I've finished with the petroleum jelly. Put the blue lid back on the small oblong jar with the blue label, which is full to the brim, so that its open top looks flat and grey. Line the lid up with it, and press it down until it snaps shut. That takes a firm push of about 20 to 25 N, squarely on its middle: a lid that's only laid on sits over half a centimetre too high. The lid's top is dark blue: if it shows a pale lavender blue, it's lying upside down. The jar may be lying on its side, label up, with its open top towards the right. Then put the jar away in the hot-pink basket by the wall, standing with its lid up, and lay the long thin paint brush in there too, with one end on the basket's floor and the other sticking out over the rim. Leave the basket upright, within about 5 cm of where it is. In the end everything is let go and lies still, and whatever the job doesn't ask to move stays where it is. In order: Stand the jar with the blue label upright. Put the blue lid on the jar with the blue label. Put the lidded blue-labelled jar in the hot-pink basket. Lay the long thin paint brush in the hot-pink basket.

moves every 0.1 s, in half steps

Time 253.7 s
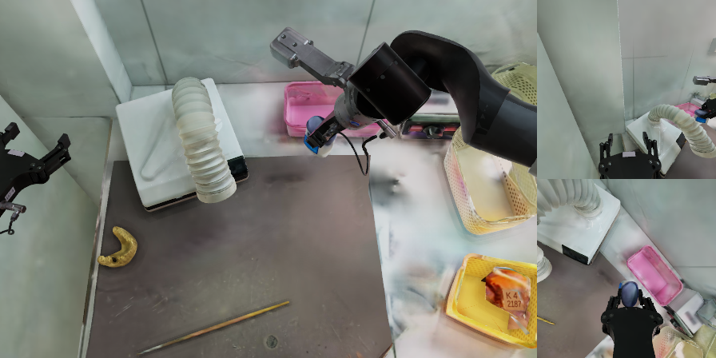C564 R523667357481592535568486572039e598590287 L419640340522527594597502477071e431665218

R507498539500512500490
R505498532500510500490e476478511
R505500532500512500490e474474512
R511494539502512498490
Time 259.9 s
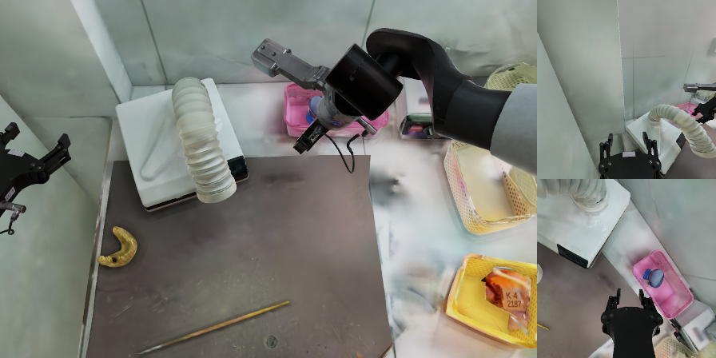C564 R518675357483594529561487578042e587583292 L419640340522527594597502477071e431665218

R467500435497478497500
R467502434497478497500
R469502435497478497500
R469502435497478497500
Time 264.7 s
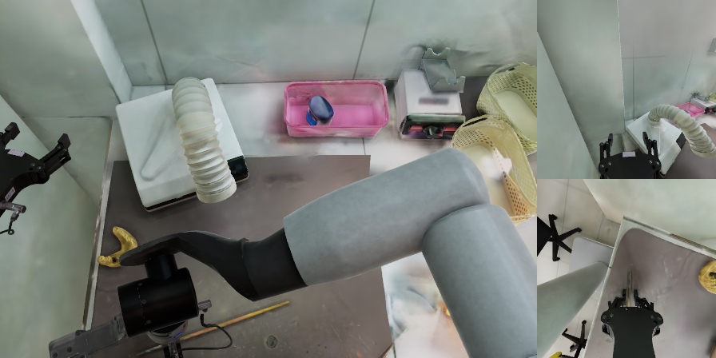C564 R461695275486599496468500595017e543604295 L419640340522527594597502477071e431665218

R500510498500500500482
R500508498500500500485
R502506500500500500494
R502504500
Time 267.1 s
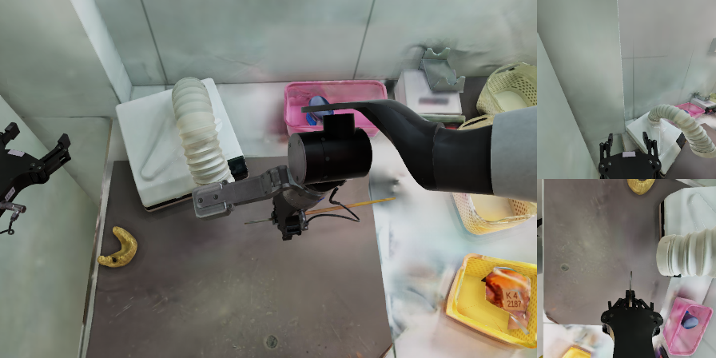C564 R505676322479597510482486597004e584573291 L419640340522527594597502477071e431665218

R537486557505508503497
R534484560505508505497
R531486557507508503497
R517492533504504501497e516508497
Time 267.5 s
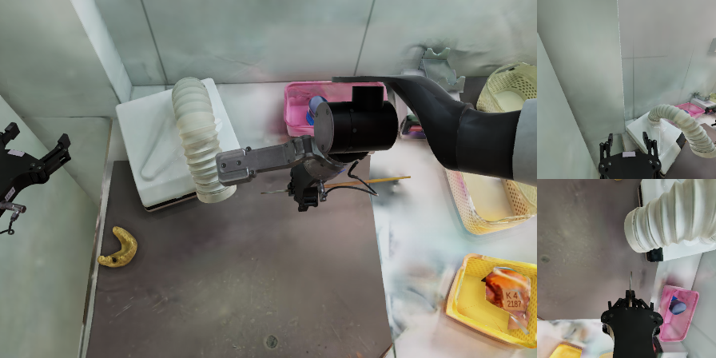C564 R511674333478596515487482597004e587572289 L419640340522527594597502477071e431665218

R508492527502504502497e512512499
R506492529503506503497
R507492531503506503497
R506494525
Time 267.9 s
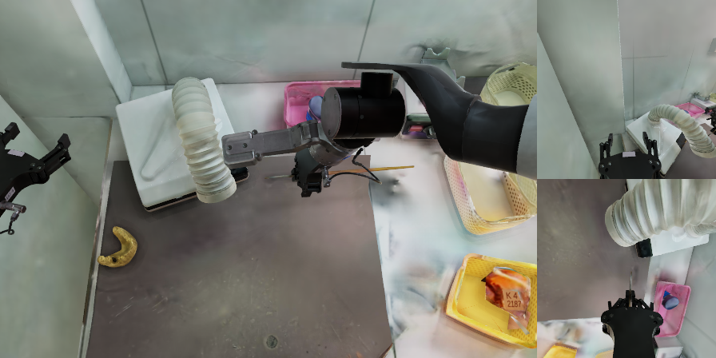C564 R513672338477596517490480598004e589574289 L419640340522527594597502477071e431665218

R504494520502502502497
R503496514
R503496512502502502497
R503496514
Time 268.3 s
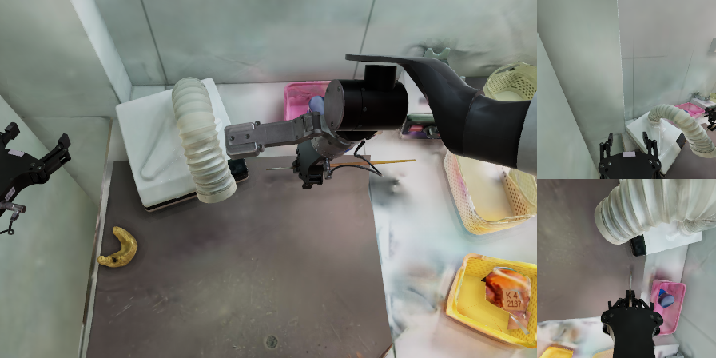C564 R513671341476595519492478597004e589574289 L419640340522527594597502477071e431665218

R503496514500502502497
R503496514
R501498506
hold
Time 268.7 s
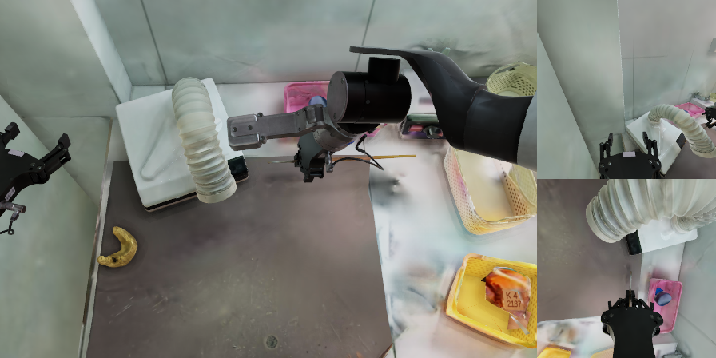C564 R514671344476595520493478597004e589574289 L419640340522527594597502477071e431665218

hold
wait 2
R492498528505504503497
R486494558510508506497
R484492567510508508497
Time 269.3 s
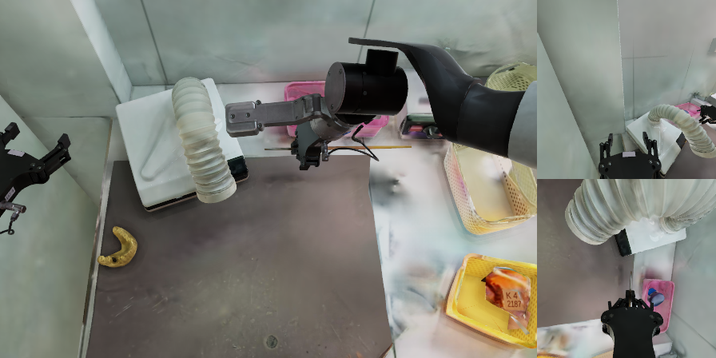C564 R512670351474593525497474596004e587576290 L419640340522527594597502477071e431665218

R482492565510508508497
R482492569510508508497
R482492565508506507497
R484494567510508506497
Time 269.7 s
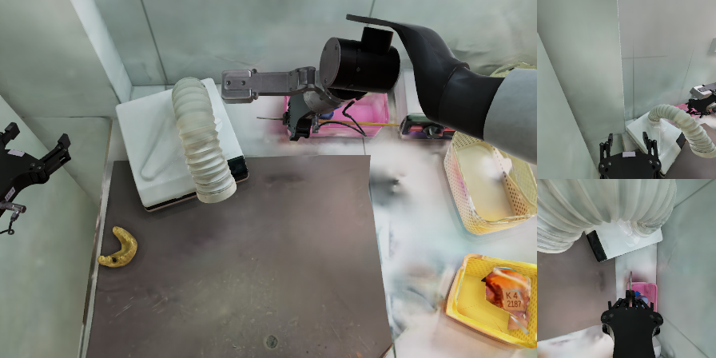C564 R509668365471590532503467594004e582579293 L419640340522527594597502477071e431665218

R482492569510508508497e478534513
R484494565508508508497e478534513
R482494565508508508497
R480494568510508508497
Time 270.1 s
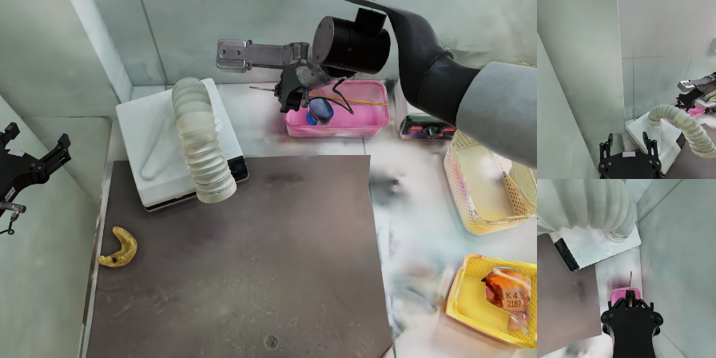C564 R506667377468586539509462592004e577584295 L419640340522527594597502477071e431665218

R484494565510508506497
R489510552506506509497
R491522541505504513497
R499522523502502508497
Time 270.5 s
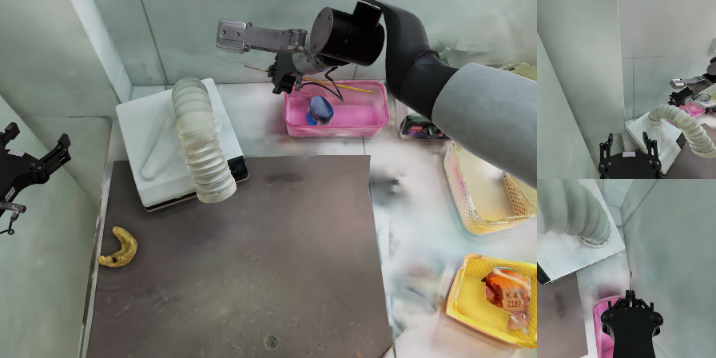C564 R503668389464581545516458589004e572591297 L419640340522527594597502477071e431665218

R502524508502502508497
R501526504502500510497
R504530499498500509497
R503522503499502506497
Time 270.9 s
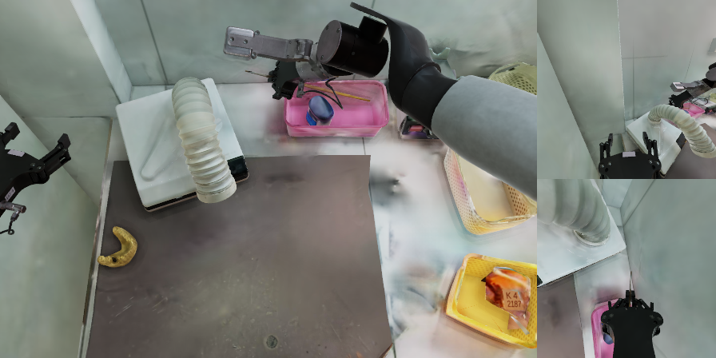C564 R503673389459579546518458589004e572595297 L419640340522527594597502477071e431665218

R503516503
R502516502
R502514502
R500512502500500502497
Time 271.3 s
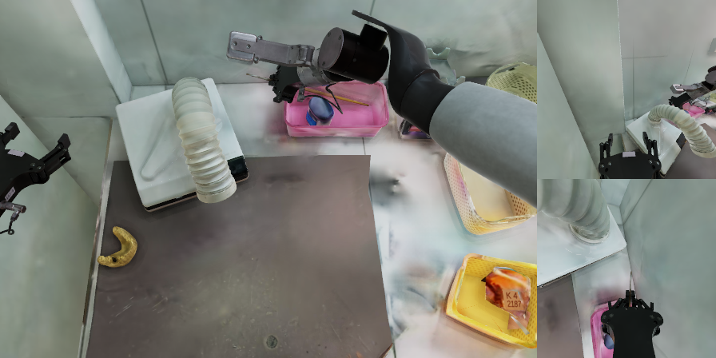C564 R503676390458578546519458589004e572597297 L419640340522527594597502477071e431665218

R500512502
R502512502
R500506500
hold
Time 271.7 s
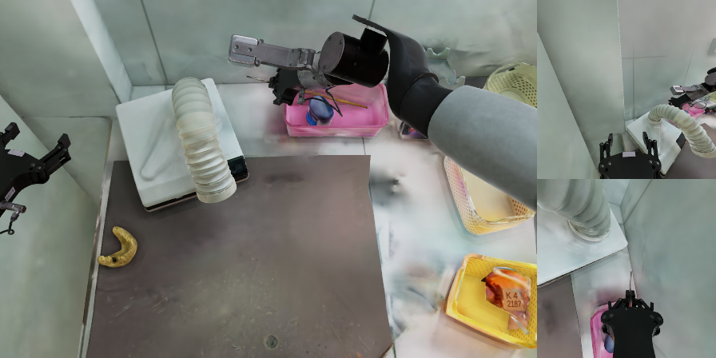C564 R503678390458578546520458589004e572598297 L419640340522527594597502477071e431665218

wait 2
R500500500500500500517
R500502500500500500517
R500502500500500500512
hold
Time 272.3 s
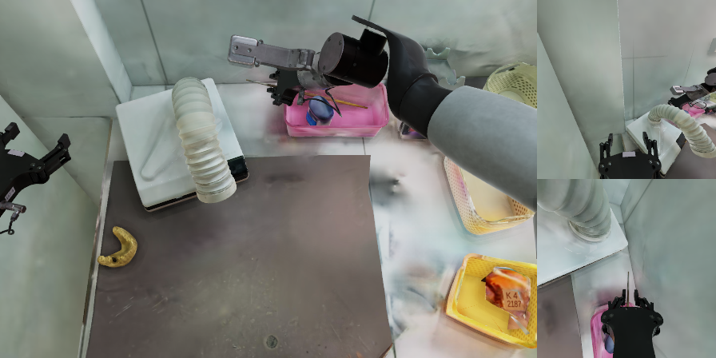C564 R503678390458578546520458589019e572598297 L419640340522527594597502477071e431665218

hold
hold
hold
R510480490
R522462479
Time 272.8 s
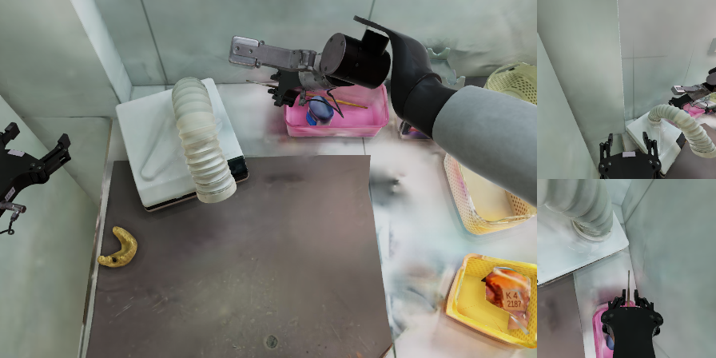C564 R504676388458578546519458589019e575596296 L419640340522527594597502477071e431665218

R529448473498504502500
R530446467495506505500
R532446458490512510512
R537448455487520513512
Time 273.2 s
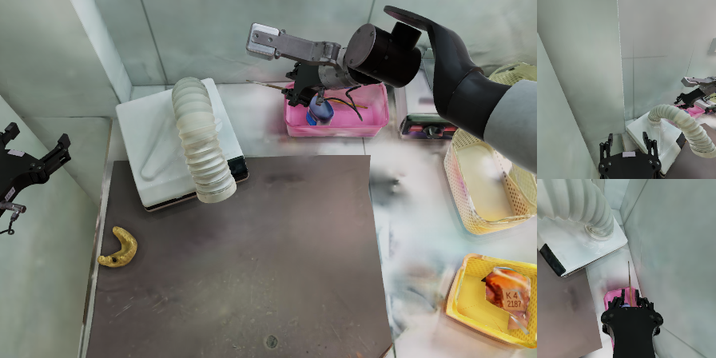C564 R511667380458579544528465589026e587590292 L419640340522527594597502477071e431665218

R538448451485522516517
R538448449485522516511
R540448448485522516516
R539446446485522516511e566504457
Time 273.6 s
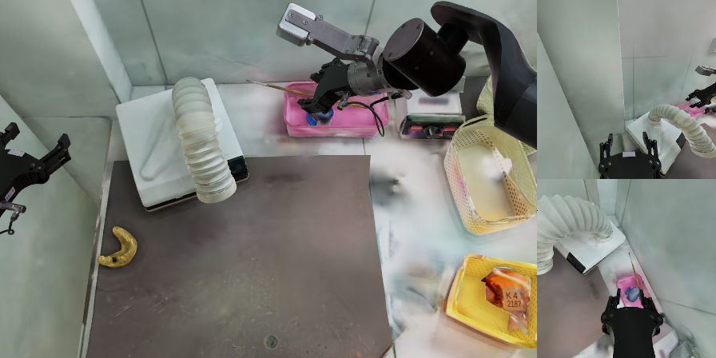C564 R519657370456579542546479586045e600587286 L419640340522527594597502477071e431665218

R522466471493512508506e539508473
R504488491
R497500495
hold
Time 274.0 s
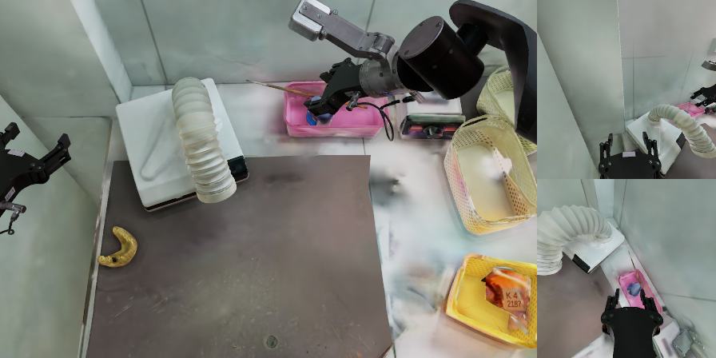C564 R521654367456579543549482585049e604588283 L419640340522527594597502477071e431665218

hold
hold
hold
hold
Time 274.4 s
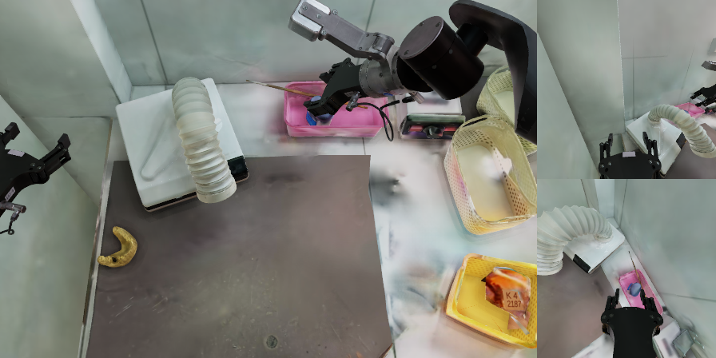C564 R521654367456579543549482585049e604588283 L419640340522527594597502477071e431665218

hold
hold
hold
hold
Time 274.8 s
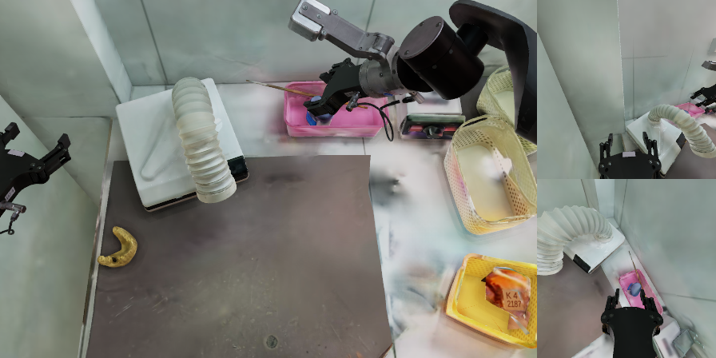C564 R521654367456579543549482585049e604588283 L419640340522527594597502477071e431665218

hold
hold
hold
hold
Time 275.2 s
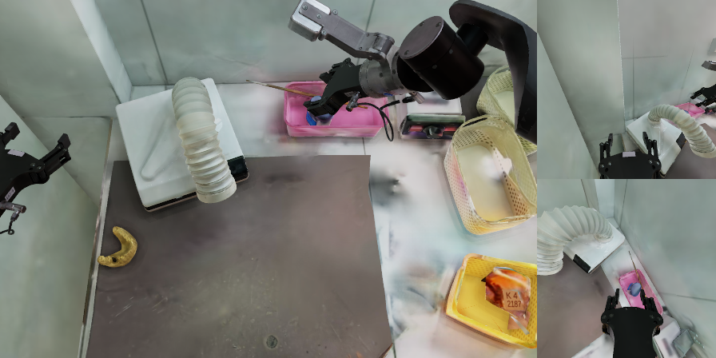C564 R521654367456579543549482585049e604588283 L419640340522527594597502477071e431665218

done
